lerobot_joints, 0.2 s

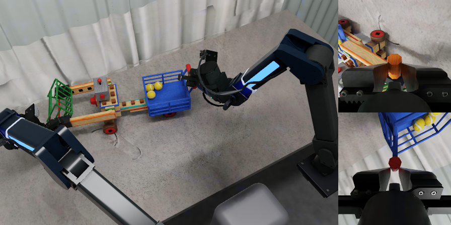R joints 27 117 53 35 30 43, 475 -110 181, 89 -9 -45, 30 85 42, 17. L joints 26 157 138 -71 46 34, 511 360 127, 26 -65 -71, 23 76 -61, 22. Camera -169 354 1037, 51 -29 -81, -51 -86 -1
{"right_j1.pos": 27.1, "right_j2.pos": 116.8, "right_j3.pos": 52.8, "right_j4.pos": 34.8, "right_j5.pos": 29.7, "right_j6.pos": 43.2, "right_grip.pos": 20, "left_j1.pos": 25.8, "left_j2.pos": 157.4, "left_j3.pos": 138.1, "left_j4.pos": -71.3, "left_j5.pos": 45.9, "left_j6.pos": 34.0, "left_grip.pos": 26}

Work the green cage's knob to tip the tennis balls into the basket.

{"right_j1.pos": 26.8, "right_j2.pos": 116.8, "right_j3.pos": 52.5, "right_j4.pos": 35.0, "right_j5.pos": 28.8, "right_j6.pos": 43.4, "right_grip.pos": 0, "left_j1.pos": 25.8, "left_j2.pos": 160.5, "left_j3.pos": 136.0, "left_j4.pos": -66.5, "left_j5.pos": 48.7, "left_j6.pos": 34.1, "left_grip.pos": 0}
